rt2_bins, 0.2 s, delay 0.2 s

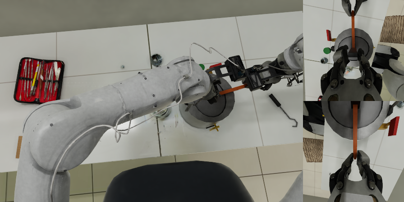R 432 -362 168, -10 50 -86, 98 20 0, 10. L 405 -225 231, 11 -54 -84, -98 -19 0, 25. Camera 188 6 993, 26 -3 -97, -10 -100 0

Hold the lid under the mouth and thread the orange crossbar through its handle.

0 128 132 128 128 128 128 255 128 128 128 128 128 128 255
